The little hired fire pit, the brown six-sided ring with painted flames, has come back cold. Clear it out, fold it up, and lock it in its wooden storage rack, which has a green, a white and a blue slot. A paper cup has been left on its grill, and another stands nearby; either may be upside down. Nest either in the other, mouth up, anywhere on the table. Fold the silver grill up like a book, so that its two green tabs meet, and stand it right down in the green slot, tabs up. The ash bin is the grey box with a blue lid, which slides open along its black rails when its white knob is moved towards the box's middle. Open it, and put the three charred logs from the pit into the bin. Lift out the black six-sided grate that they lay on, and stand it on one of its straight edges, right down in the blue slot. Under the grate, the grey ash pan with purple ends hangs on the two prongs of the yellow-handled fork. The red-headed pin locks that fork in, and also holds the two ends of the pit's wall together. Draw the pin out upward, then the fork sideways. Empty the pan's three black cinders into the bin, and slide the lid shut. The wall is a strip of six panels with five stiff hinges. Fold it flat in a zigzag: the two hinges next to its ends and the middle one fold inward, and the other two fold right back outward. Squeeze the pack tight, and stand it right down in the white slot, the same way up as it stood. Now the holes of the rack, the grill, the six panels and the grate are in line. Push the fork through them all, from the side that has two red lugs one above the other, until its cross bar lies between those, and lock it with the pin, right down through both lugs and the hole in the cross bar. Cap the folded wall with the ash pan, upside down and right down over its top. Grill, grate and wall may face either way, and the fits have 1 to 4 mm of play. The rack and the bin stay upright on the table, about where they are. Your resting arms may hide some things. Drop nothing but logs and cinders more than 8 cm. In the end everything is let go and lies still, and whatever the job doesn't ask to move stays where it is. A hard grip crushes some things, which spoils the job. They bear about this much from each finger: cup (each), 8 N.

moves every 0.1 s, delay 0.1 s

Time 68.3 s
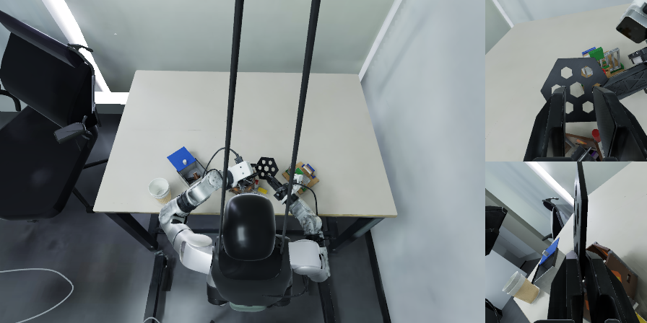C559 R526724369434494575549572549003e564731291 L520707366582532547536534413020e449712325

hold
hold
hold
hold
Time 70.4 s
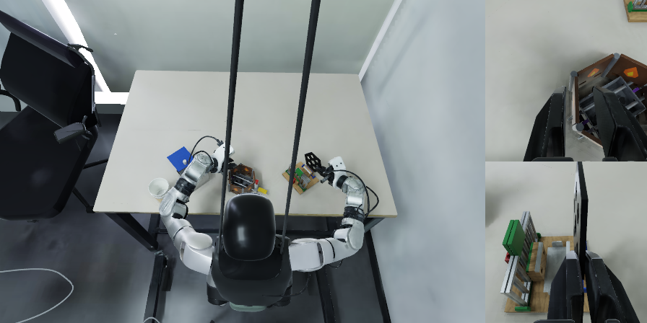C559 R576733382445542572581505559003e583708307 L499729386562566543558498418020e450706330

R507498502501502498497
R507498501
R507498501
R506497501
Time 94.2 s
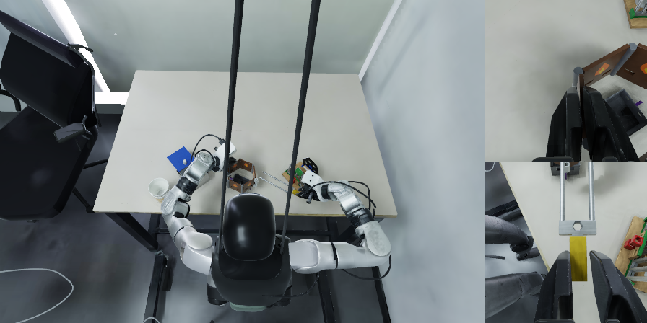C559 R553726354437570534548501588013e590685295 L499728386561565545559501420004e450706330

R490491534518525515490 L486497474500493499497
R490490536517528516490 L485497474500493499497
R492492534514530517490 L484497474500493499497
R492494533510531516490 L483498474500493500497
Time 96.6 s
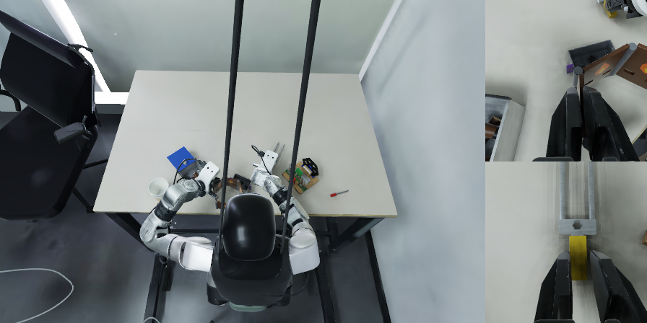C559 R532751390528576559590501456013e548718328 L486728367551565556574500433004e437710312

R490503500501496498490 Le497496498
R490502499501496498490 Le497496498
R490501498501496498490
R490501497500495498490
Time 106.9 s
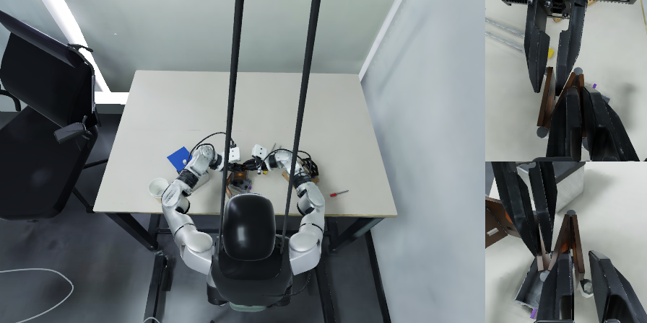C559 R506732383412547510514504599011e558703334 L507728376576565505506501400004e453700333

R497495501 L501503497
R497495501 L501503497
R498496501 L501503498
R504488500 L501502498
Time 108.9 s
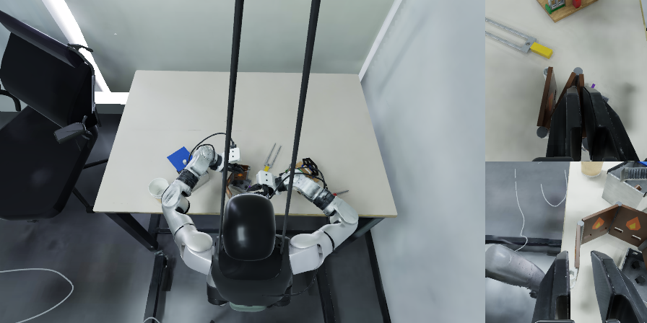C559 R509723351413549494494501600015e580699320 L507729375576565504506500400004e453700333

R503501504
R502500503
R502500502
hold
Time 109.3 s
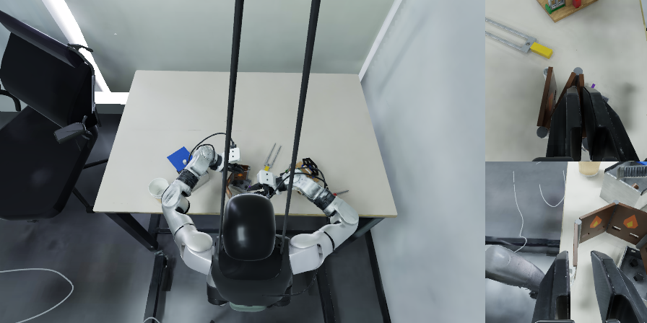C559 R509724351413549495496502600015e580699320 L507729375576565504506500400004e453700333

hold
hold
hold
R493507500500502504500
R486514499501504508500
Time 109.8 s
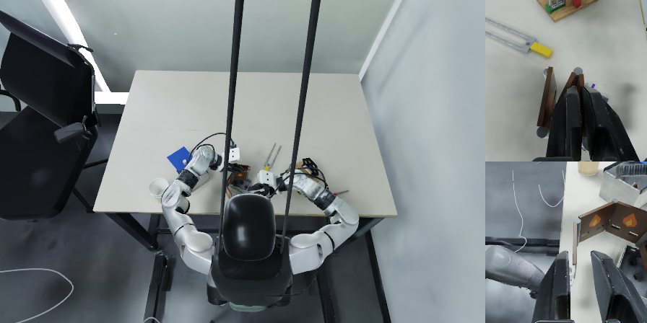C559 R510724351413549496497502600015e580700319 L507729375576565504506500400004e453700333

R486517499502503507500
R490517500503502503500
R495511500
R497506499
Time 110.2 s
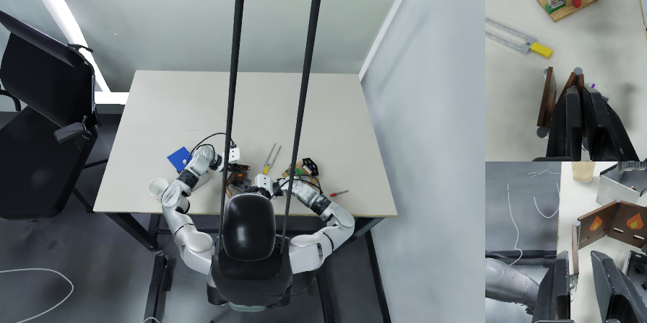C559 R506729351409542500501502600015e579705318 L507729375576565504506500400004e453700333

R499502499
R499502498
R499502498500499500484
R499502498500499500484
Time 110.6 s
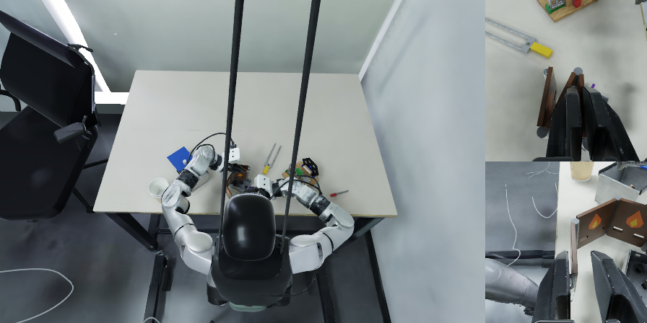C559 R505729351409542501501501600010e578705318 L507729375576565505506500400004e452700333

R499502499500499500495
hold
hold
hold
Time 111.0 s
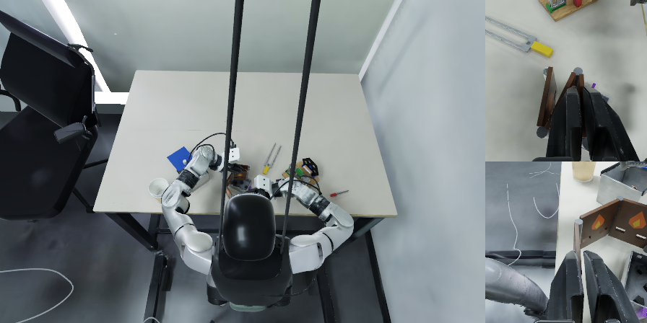C559 R505730351409541500500501600004e578706318 L506729376576565505506500400004e452700333

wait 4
R515500503 L498500503500498500497
R529500507 L495500505500496500497
R538499517500500500497 L493500508500494500497
R539499525 L491499510500493499497
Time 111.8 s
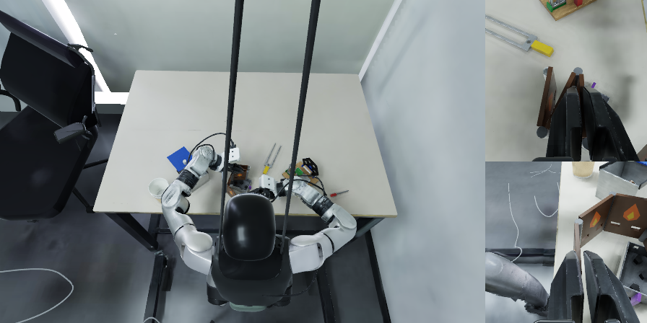C559 R511730352409541499500502600004e580705316 L506729376575566505507500400004e452700333

R535498528501507500497 L491499510500489499497
R532497526501515500497 L491498510501485499497
R525496527500520501497 L491498508500482500497
R521496531499522501497 L492498508500482500497
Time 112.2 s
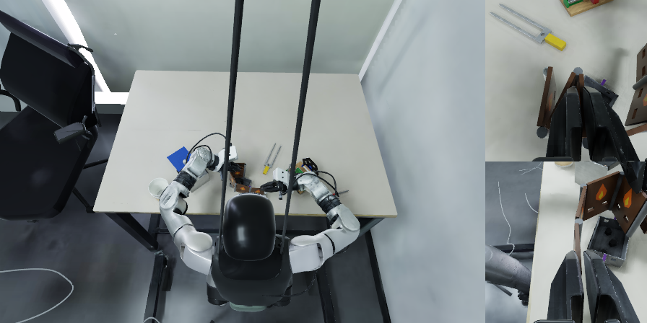C559 R521731359410542505506502600004e581703315 L504729378575565513517500401004e451700332

R515495522499523501497 L494498507500480500497
R511496510499523501497 L496499507500479500497
R506495503499523501497 L497498505500478500497
R501494501500522501497 L497498505500478500497
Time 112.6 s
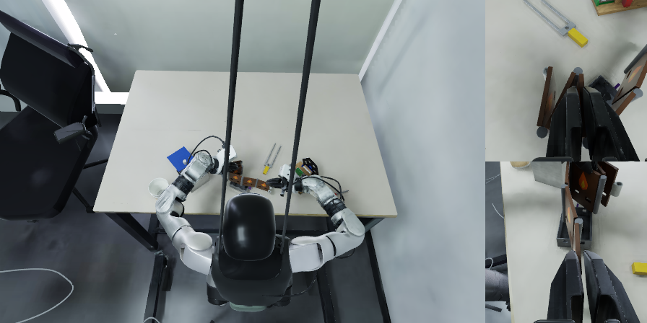C559 R527731366414543527532504595004e584702311 L502729381569566530539500408004e448702330

R499493496500524501497 L499497503501479499497
R498493491500527501497 L500497502501481499497
R495493488499528501497 L501497501500482499497
R492492488499528501497 L501496502500481499497
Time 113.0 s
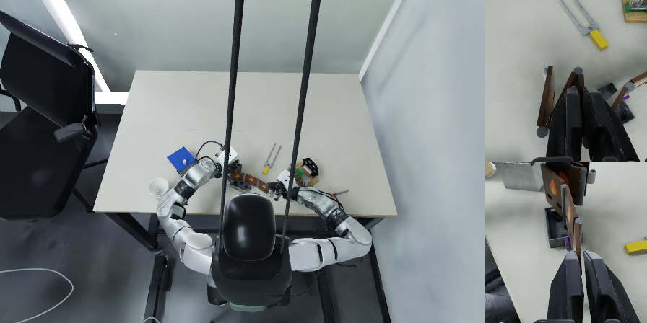C559 R527732363428544553561506579004e587701304 L502730382558566548564500423004e448706328

R493494486500510500497 L502497500500489500497
R492495482502491501497e502499492 L505498497500497500497
R490496484503478501497e502497496 L506499497
R487496487503475501497 L508498498502502500497
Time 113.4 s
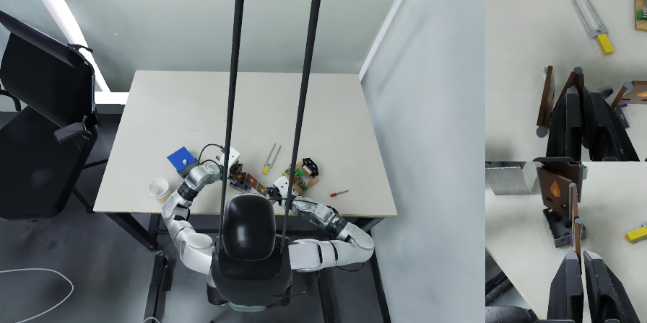C559 R525731358433545559568507573004e588702301 L503729382552567554572500431004e451709329

R484495492503478500497 L508498498501504500497
R482497493502481500497 L508499497501505500497
R480498497502483501497 L508500496500505500497
R481500500501484501497 L506501497501505500497
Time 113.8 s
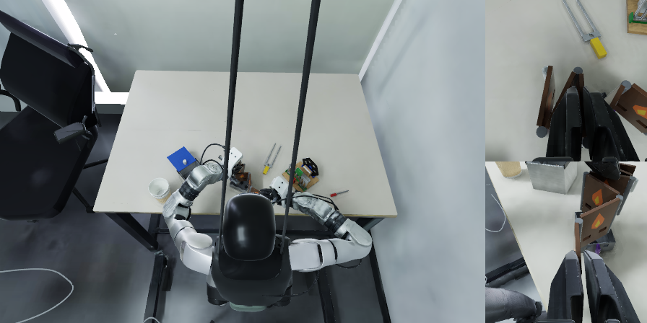C559 R520730356420543541547505588004e586702304 L505729381554566552569500428004e452709329

R482500506502484500497 L506500497501505500497
R484500510502484500497 L507500497501505500497
R486500510501483500497 L503500495501501500497
R487500509501483500497 L500500493501497500497
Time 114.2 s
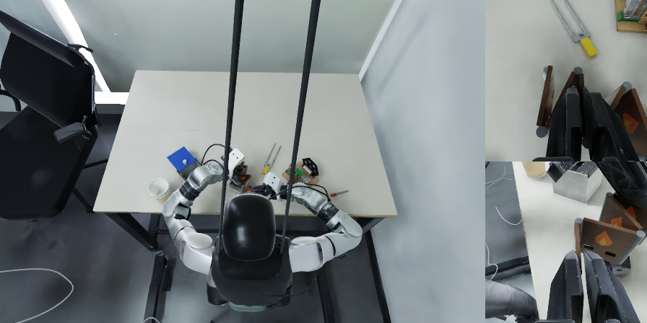C559 R513730358413542525529503596004e582705312 L507729379557566549565499424004e452709329

R490501510501483499497 L497499491501494500497
R491500511502483500497 L496499491501493500497
R494500511501490500497 L498498494501495500497
R497499511501498500497 L500498497
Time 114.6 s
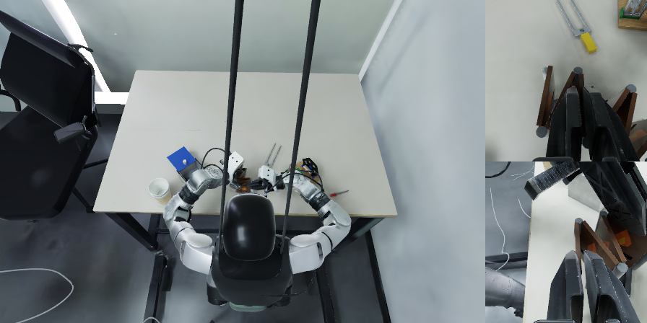C559 R509730362409542508510502600004e576706320 L506729377554566553570500429004e452711328

R498499511500503500497
R498499512500504500497
R499500510500504499497 Le496496500
R500499505 Le496496500
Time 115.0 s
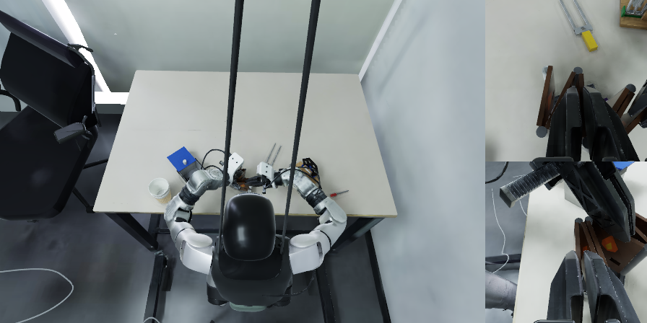C559 R508730365409541508510503599004e574707322 L506729376552566554571501430004e452712328

R501499504 L502500499500501499514
R502499504 L503500499500501499507
R501498503
R499494501502499502497 L496504501
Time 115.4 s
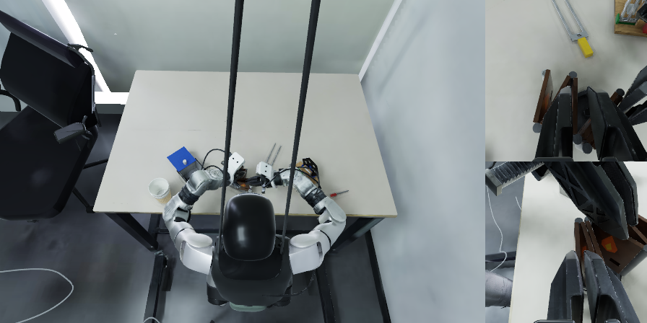C559 R508732366411544510513503599004e574707323 L507728376555564554570499429012e451711328

R499494501 L496504501
R499495501 L497503501
R500497501 L497502501
R500497501 L496492499
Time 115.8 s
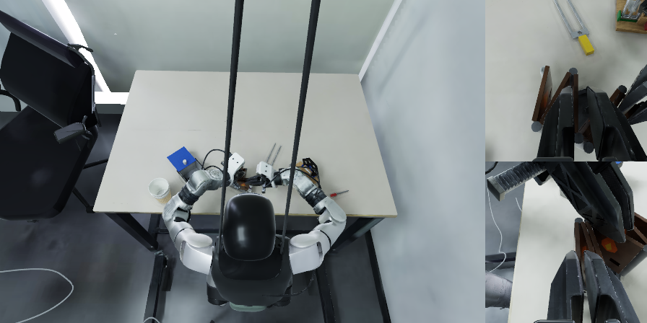C559 R508731366410543510512502599004e574706323 L507728376554565554570500429011e451711328

R500498501 L494484496
L494481497500502500500
L495485498500504499500
L493492508500511499500
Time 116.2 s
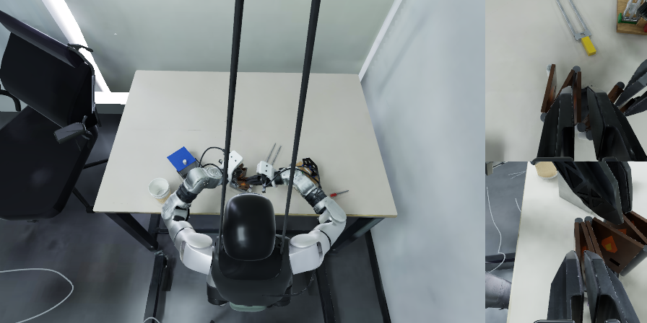C559 R508730366410542510512502599004e574706323 L505724375553565554570501429011e450708329

L490498517499517499500e487473501
L485502528501522501495
L485507530500527501495
L486508525500523502493
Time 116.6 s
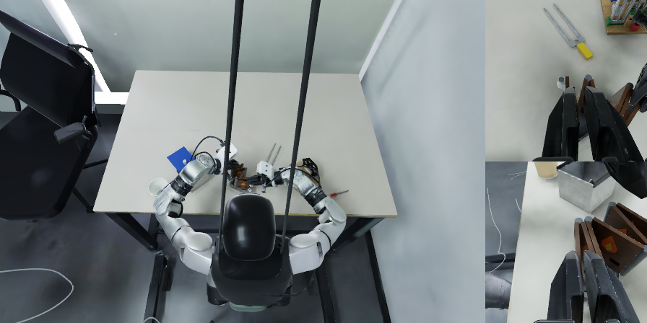C559 R508730366410542510512502599004e574706323 L503721381566564540553498415005e447700330

L485508519501517503500
L490506509500509502500
L494503505501504501500
L498500501
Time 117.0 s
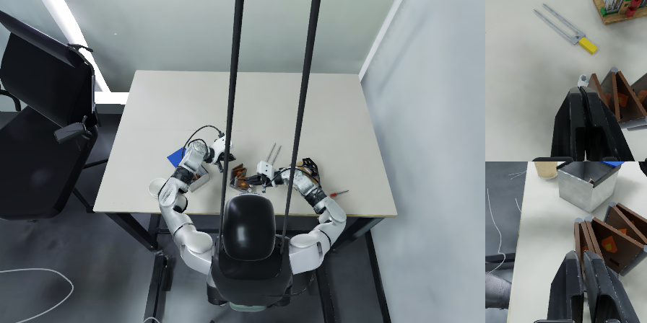C559 R508730366410542510512502599004e574706323 L499724387571565527536499407000e451696333

hold
hold
hold
L501508501501498502500
L502517501501496504500
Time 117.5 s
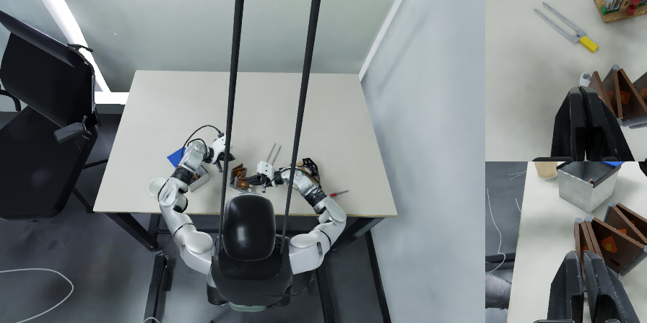C559 R508730366410542510512502599004e574706323 L499724387571565527535500406000e451697333

L502520500501495505500
L503518499501496504500
L504511495501497503500
L505505492
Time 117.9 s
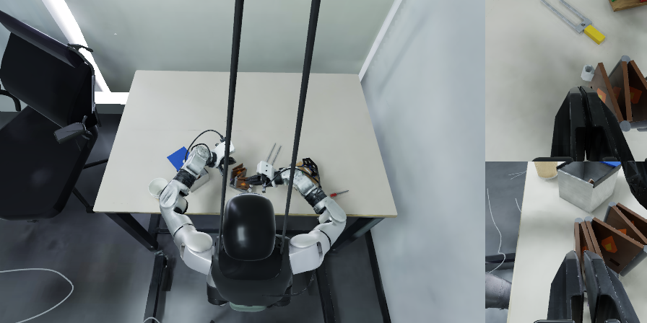C559 R508730366410542510512502599004e574706323 L500730387566568531540503408000e451699333

L506501492500502500500
L507498494500504499500
L507498495500507499500
L508500494499510500500
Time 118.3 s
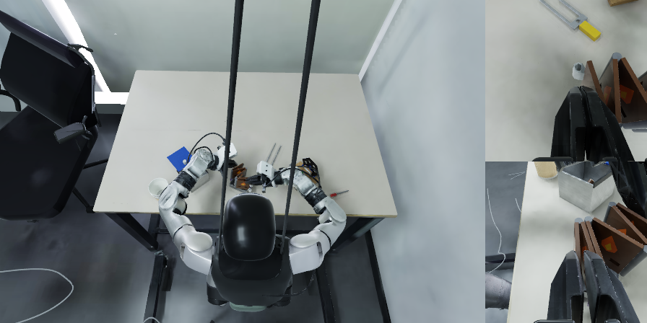C559 R508730366410542510512502599004e574706323 L501731384566569530538504408000e451700332

L509500493499513500500
L509501492499514500500
L509501490499515500500
L509501489499516500500
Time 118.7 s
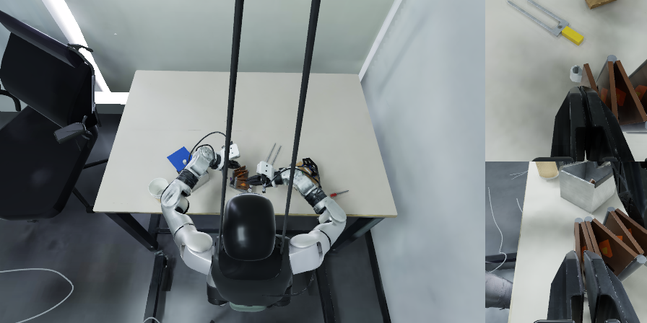C559 R508730366410542509511502599004e574706323 L504731382570569519524503403000e453699333

L507501489499516500500
L506501489499515500500
L505501489499514500500
L504501490499513501500
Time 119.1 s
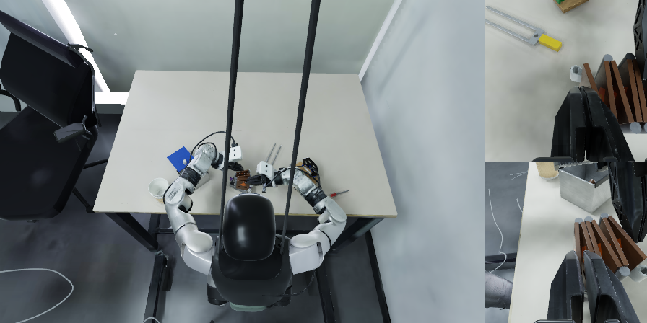C559 R508730366410542509511502599004e574706323 L507731378572569505506502400000e455699335

L502501492499510501500
L502501493499508500500
L501501495499505500500
L501501497499503500500
